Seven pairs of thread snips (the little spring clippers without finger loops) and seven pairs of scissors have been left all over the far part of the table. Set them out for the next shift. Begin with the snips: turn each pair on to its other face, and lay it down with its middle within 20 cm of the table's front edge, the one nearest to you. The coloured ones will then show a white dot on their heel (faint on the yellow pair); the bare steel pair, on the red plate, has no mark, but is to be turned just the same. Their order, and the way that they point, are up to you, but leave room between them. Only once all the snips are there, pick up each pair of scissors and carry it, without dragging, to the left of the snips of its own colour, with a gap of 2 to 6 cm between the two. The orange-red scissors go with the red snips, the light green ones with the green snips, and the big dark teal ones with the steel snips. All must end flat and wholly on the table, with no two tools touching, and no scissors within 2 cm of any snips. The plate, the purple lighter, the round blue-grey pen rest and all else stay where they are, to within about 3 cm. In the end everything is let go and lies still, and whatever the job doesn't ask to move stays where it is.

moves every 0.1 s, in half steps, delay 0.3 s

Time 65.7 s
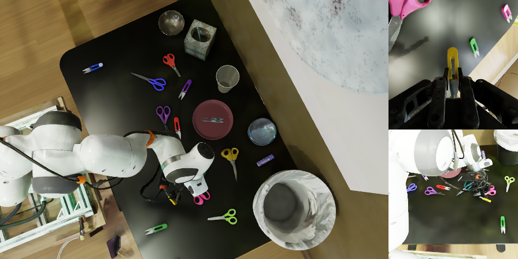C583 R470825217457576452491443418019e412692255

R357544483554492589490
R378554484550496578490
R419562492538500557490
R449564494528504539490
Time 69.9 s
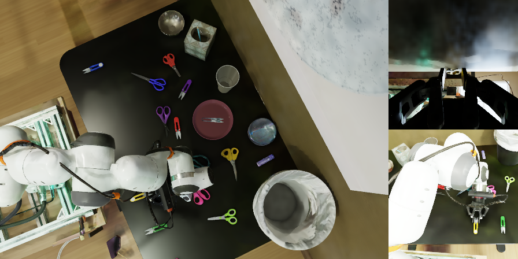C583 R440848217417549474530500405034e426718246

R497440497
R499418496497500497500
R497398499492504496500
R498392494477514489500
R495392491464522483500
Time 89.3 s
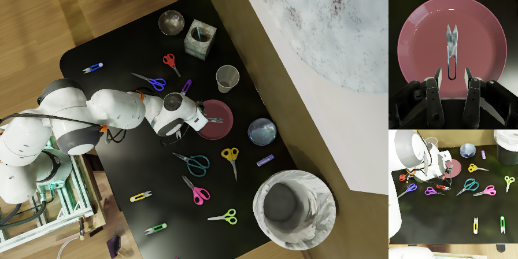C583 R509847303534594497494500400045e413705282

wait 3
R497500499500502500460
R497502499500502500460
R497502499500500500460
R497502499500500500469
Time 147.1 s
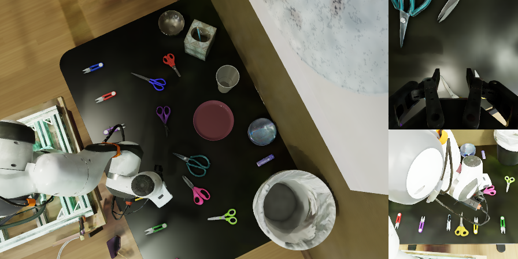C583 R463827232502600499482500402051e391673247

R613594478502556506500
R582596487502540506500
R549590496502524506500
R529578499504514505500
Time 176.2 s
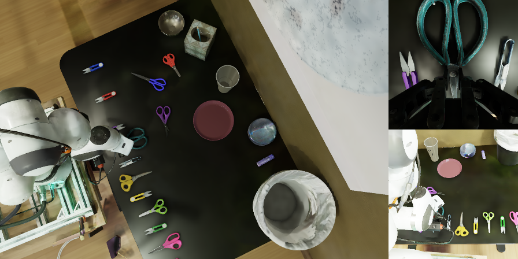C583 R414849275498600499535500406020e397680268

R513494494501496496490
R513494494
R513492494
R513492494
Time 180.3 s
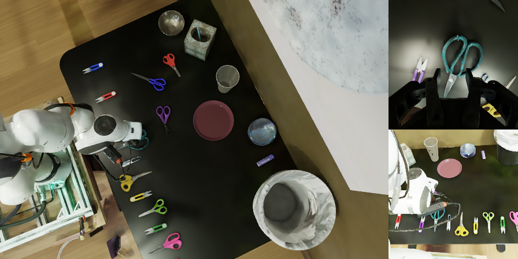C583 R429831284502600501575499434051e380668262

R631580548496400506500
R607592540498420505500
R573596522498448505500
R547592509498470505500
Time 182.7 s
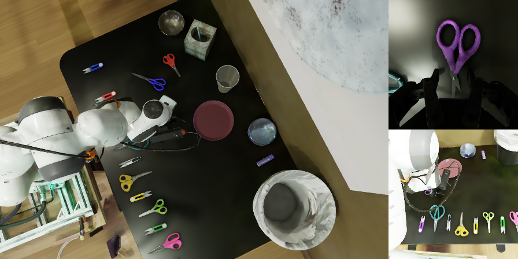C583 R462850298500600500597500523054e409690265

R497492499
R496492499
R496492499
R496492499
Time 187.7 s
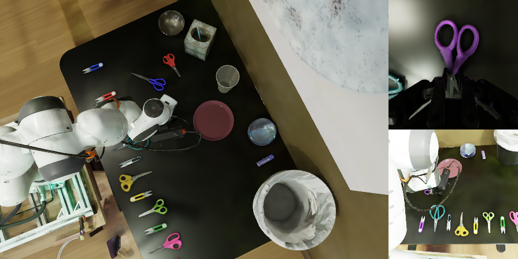C583 R463848299501600500598500522022e408689265

R364452510501566502490
R333466517500584500490
R313472522501596497490
R305472522502604495490
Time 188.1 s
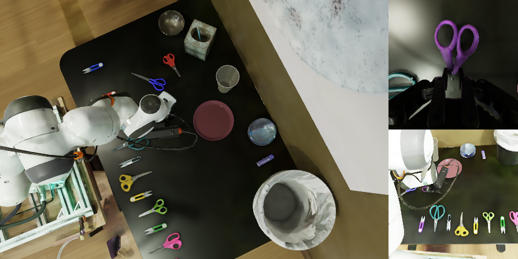C583 R458840301500600499600500508022e402683265

R304472520502608495490
R309472517502610493490
R325484513502604493490
R339496513504598492490
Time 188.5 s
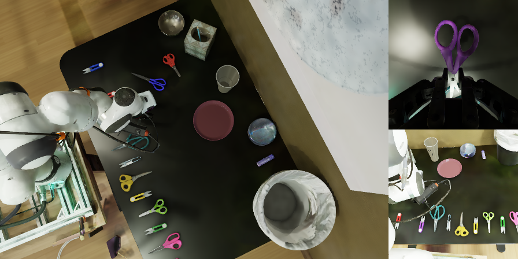C583 R432840306497600498592502462022e391677273

R375508507504578494490
R409516499504560494490
R451520493504540494490
R478526491502526495490
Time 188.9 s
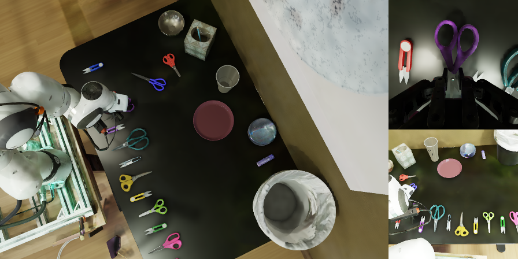C583 R406841311498600498562500421022e379674282

R494526489503514497490
R499522492503508497490
R501520496503506497490
R504516499503506497490
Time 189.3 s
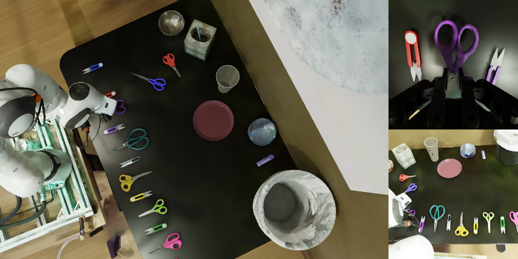C583 R397844311498600498545499411022e376676287

R504514501503506497490
R504512501503504497490
R503508501503504497490
R502504499503504497490
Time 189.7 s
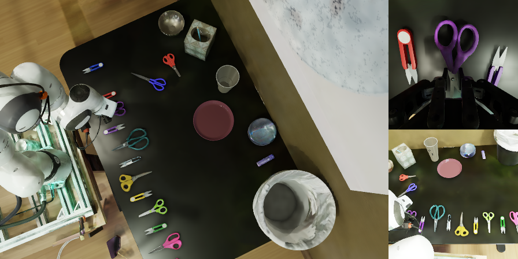C583 R396847310499600498544499410022e378678290

R502500499503504497490
R502498499503504497490
R502496499503504497490
hold
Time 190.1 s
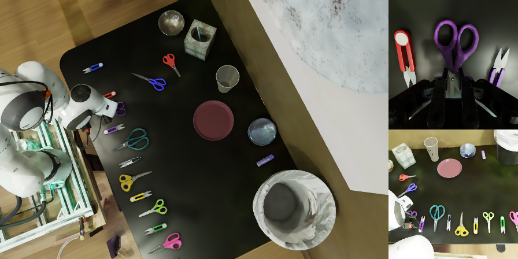C583 R396849310499600498544499410022e379680291

R499498496
R498498494
R498498494
R498498494
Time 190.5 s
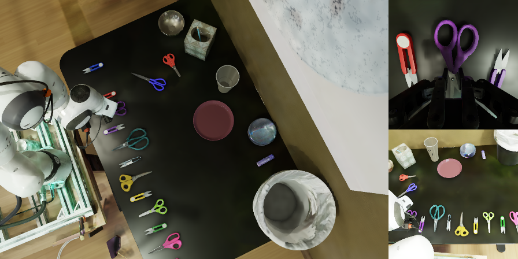C583 R397849311500600499542499409022e379680292

R501498496
hold
hold
hold
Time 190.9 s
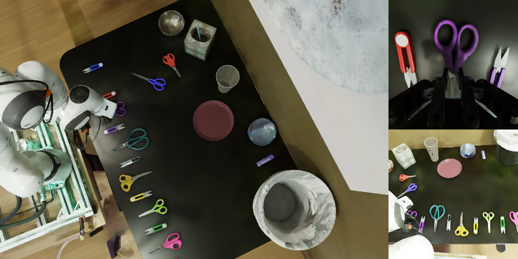C583 R396849310500600499542499409022e379680292

hold
hold
hold
hold
hold
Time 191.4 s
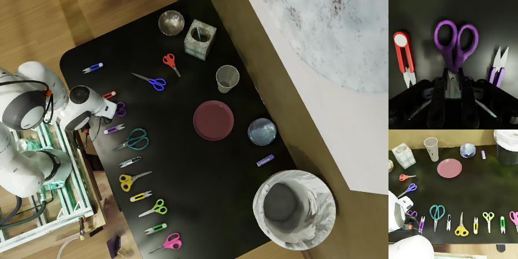C583 R397849310500600499542499409021e379680292

hold
hold
hold
hold
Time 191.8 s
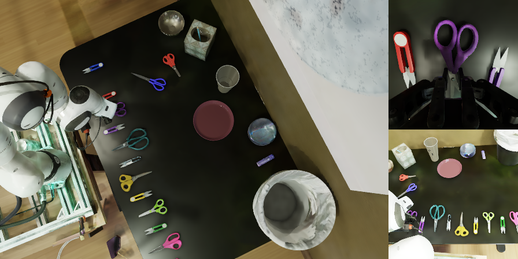C583 R397849310500600499542499409021e379680292

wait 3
R501498502500500500516
R498498501500500500516
R498498501501500502516
R497498499501500502508
R497494499
R499488496
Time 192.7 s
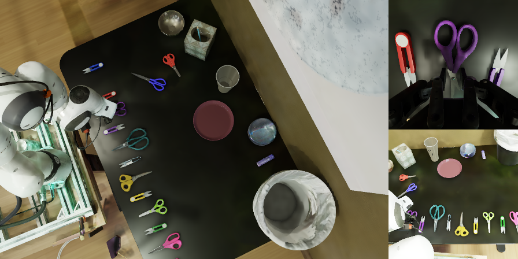C583 R397849311500600500542499409033e379680291

R497468497
R495450498
R500434500498502501500
R508424504498506501500
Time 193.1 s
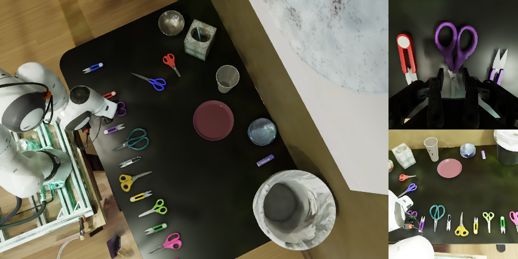C583 R397848311500600500542500409037e379679290

R529424522498520501500
R545430540499532503500
R576450567499552503523
R601472592499566503523
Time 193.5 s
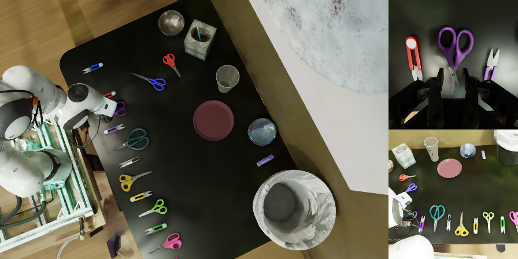C583 R399840312501600501541500409037e374673284

R624492610497576503521
R637508618495582504511
R647522621493586504500
R651534622492586503500
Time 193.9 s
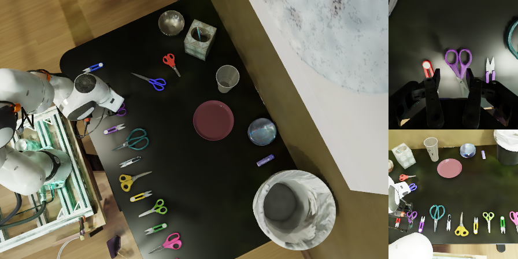C583 R411831320501600502519502402054e369669279

R652542624491586503500
R652544624491586503500
R655546625491586503500
R655548625490586501500
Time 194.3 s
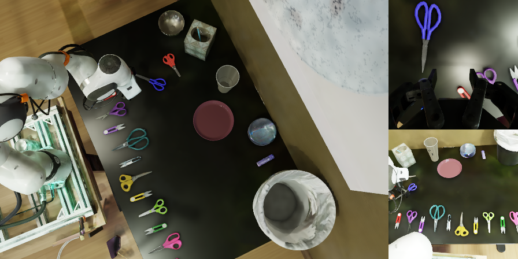C583 R432827336500600504477504403061e374674286

R646562617490580501500
R635574610490574501500
R607588590492560501500
R584596573492546501500
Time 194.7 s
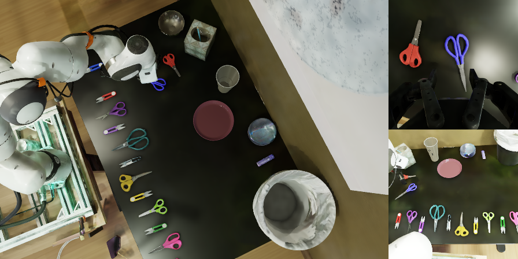C583 R453827353499600504439503421061e381686298

R554596547492530501500
R535588528492520501500
R518574517492512501500
R510560511494510502500
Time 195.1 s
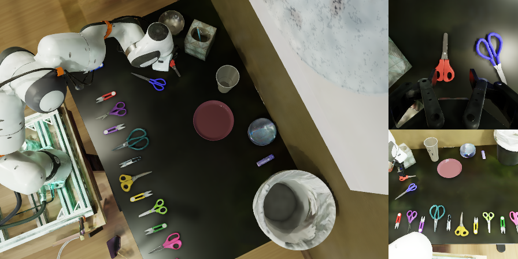C583 R468834365500600503420502440061e387700307

R505552509494508502500
R502550506494506502500
R499552504494506502500
R499554504494506502500
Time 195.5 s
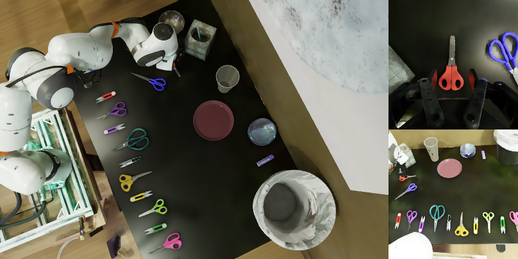C583 R471841367500600502417501444061e390708310

R498554505496506501500
R500552506496506501500
R500546506496506501500
R501540508498506501500
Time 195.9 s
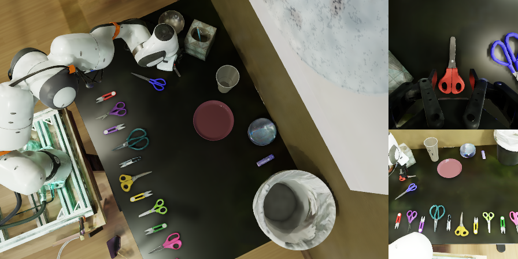C583 R471844367500600501417501444061e390710311

R501536508498506501500
R501534508498506501500
R501534508498506501500
R498534507498506501500
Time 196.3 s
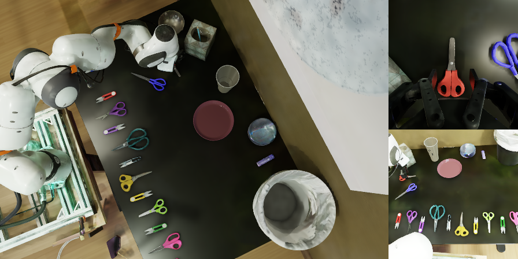C583 R471846367500600501417500444061e391712311

R498532507
R499524504
R503512503
hold
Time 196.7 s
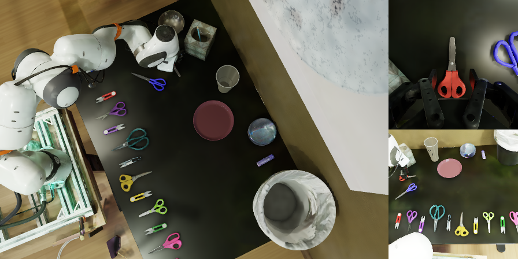C583 R471848367499600501416500445061e391713312

R503494501
R501492497
R499492496
R496494495
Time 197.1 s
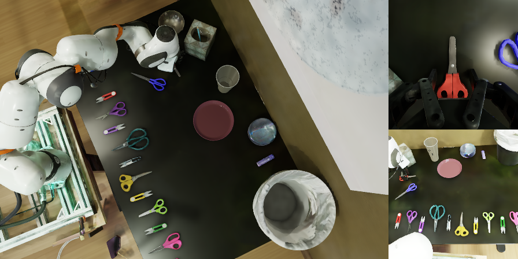C583 R471851368500600500416500446061e392716313

R496494495
R496494495
R496494495
R494494496
R494494496
R494496496
R494496496
R494498496
R494498496
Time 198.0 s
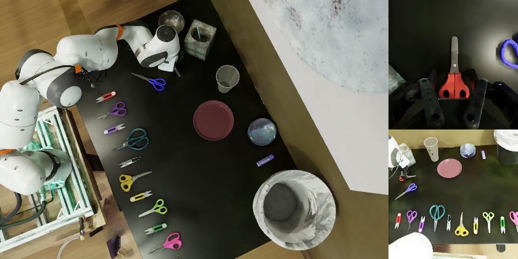C583 R472850368500600501416500446061e392716313

R495500498
hold
hold
hold
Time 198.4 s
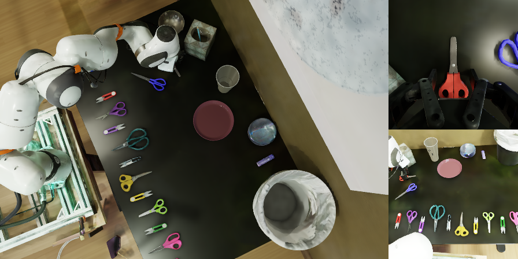C583 R471850368500600500415500447061e392716312

hold
hold
hold
hold
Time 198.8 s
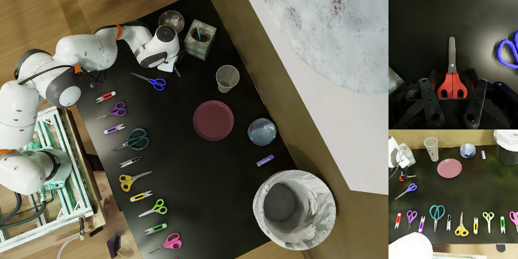C583 R471850367499600500415500447061e391716312

hold
R504500499500500500460
R504502499500500500460
R502502499500498500460
R502502499500498500460
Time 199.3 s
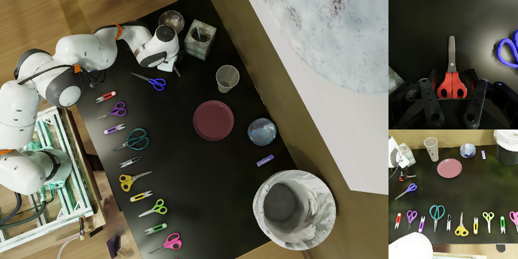C583 R471850368499600500416500446059e391716313

R502502499500498500463
R502502499500498500473
R502502499500500500480
R502502499500500500480
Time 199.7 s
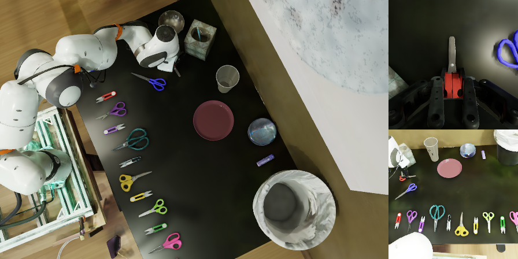C583 R471850368499600500416500446024e391716313

R502496499500500500480
R500488500
R500468500
R500448500
R489432499498496501490
R479424494498492501490
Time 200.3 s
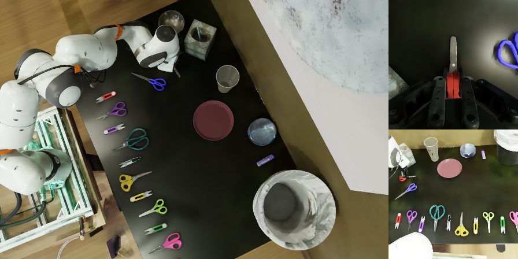C583 R471850367500600500416500446021e391715312

R447434486498478501490
R419450475497466499490
R379470461497448499490
R350482456499434496490
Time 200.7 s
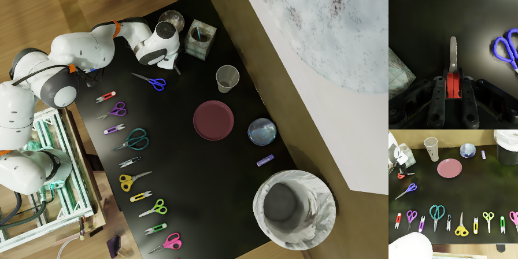C583 R471842368499600501417500444021e389710311

R327488451501424496490
R316486449501416496490
R312482446502414495490
R314478445502412495490
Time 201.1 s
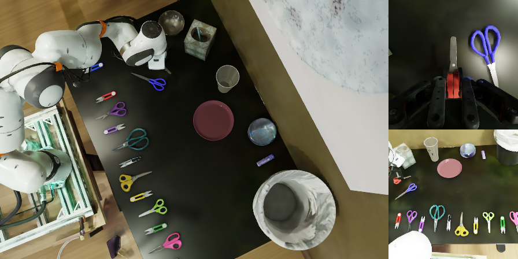C583 R455839365498600499434498425021e383699309

R317476446505412496490
R319476448505412496490
R330484452507416496490
R337492456507418496490
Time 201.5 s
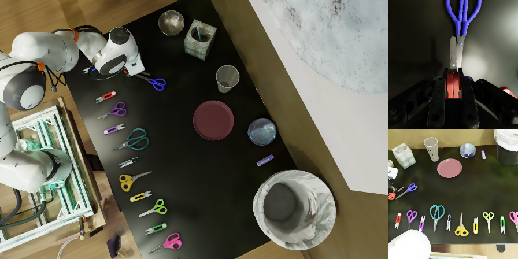C583 R427840358498600498472497404021e374688304

R365504464507430496490
R390514474507440496490
R432520487507458496490
R461524498507472496490
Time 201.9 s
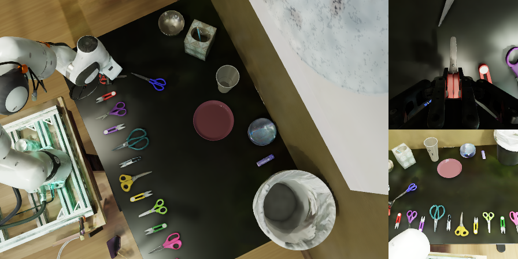C583 R400840350498600497514497401021e367680299

R489522510507484496490
R501524516507492496490
R507524521507494496490
R507524521505496496490
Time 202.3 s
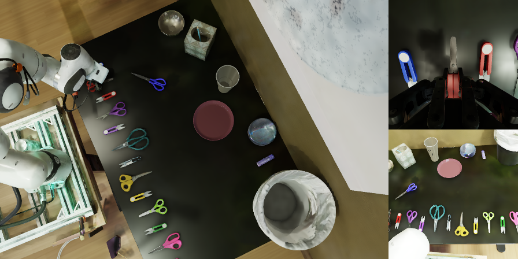C583 R387844345498600497535498406021e364680299

R508524523505496496490
R508522525505498496490
R508518529507498496490
R508516531508498497490
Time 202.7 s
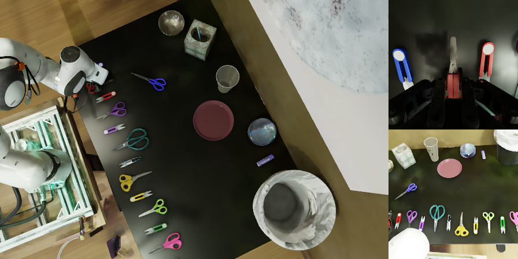C583 R386846344498600497536498407021e364681300

R508512531508498497490
R508510531506498498490
R510508530506498498490
R510508530506498498490
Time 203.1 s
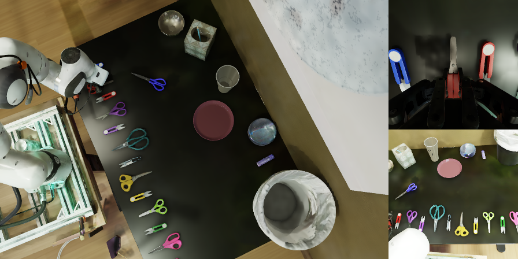C583 R386848344499600497537497407021e365682301

R508508525
R505508515
R503506508
hold
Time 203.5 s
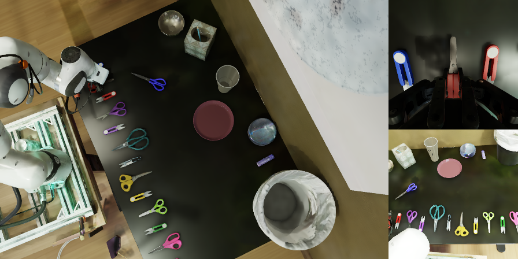C583 R387848346499600498538499407021e365683302

hold
R497496499
R497496499
R497496499
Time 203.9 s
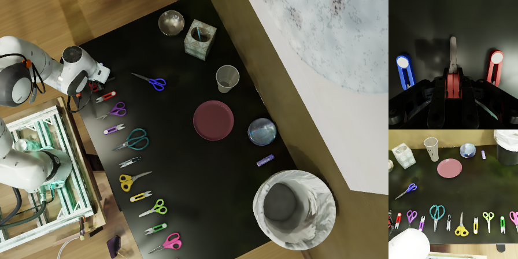C583 R388849348500600499538500408021e366684303

R497494499500502500516
R497494499500502500516
R497494499500502500516
R499494498500502500508
R499488498
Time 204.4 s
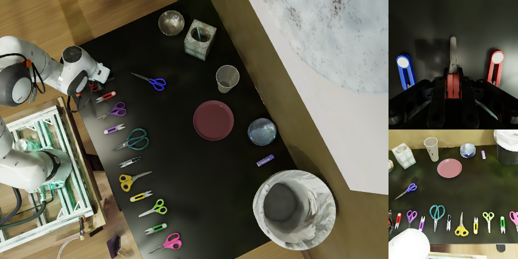C583 R388849348500600499538500407025e366684303

R499482498
R499462498
R498444494
R505428490498502501500
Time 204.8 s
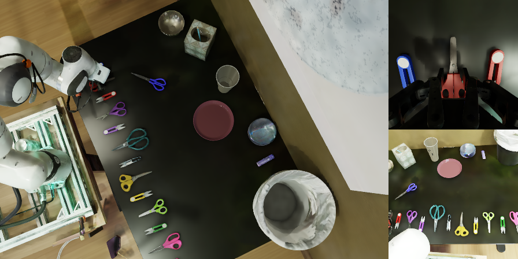C583 R388849348500600500537500407037e366684303

R509418484496506501500
R538420483496516501500
R562426483496528501500
R602448484494542502517
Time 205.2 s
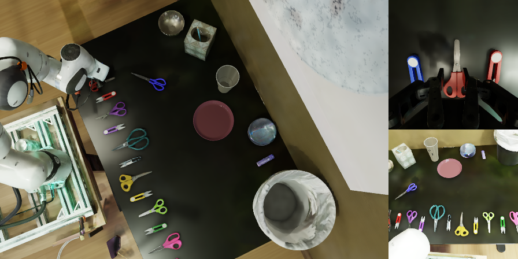C583 R389844350500600502536501407037e365681299

R631468487494554502517
R657486495495564504514
R672498503498570505505
R670518508498570505500
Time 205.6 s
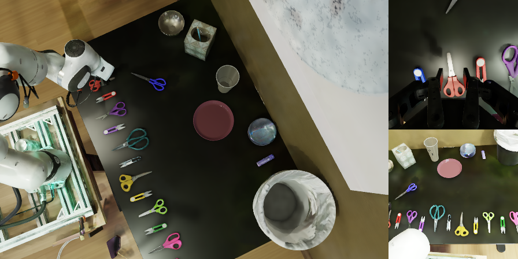C583 R400834349502600502522501402044e365676293

R665538511496570506500
R634558516496558506500
R608570518496548508500
R568576519498532507500
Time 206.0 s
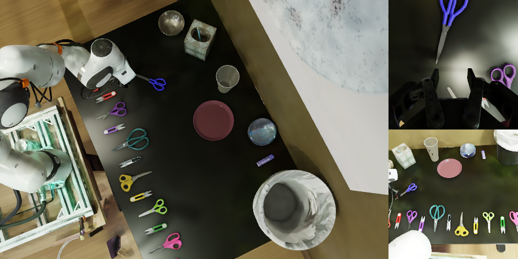C583 R426830348502600502487502401054e372678292

R540576518498520507500
R516564516498512507500
R503552516500508506500
R499542515499504504500
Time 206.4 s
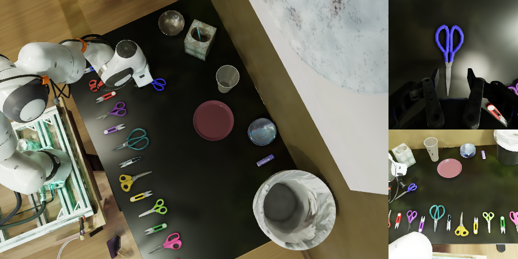C583 R443837348502600500465501406054e380686298

R498536513
R500536513
R499536511
R499536511
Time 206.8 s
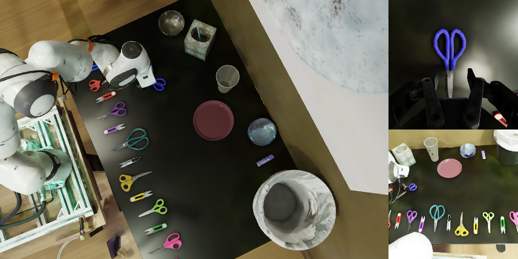C583 R444843348501600499463499407054e383691302

R501536510
R503532509
R503528509
R503522509
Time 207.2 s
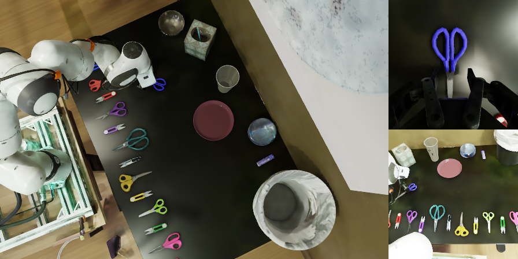C583 R444846348501600498463498407054e383693303

R501518510
R501516510
R501516510
R503514508
